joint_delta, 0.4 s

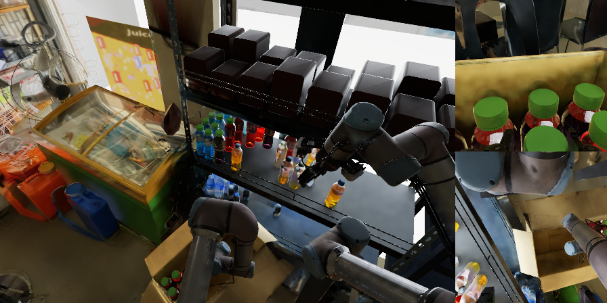R joints 80 -142 106 -69 -90 -3, 171 -201 435, 26 -5 -96, 12 99 -1, 88. L joints 39 -13 104 -142 -52 38, 453 221 -348, 16 77 -61, 98 -21 0, 58. Camera -67 361 1055, 56 -48 -67, -65 -76 0

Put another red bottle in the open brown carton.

L475415552468479552501
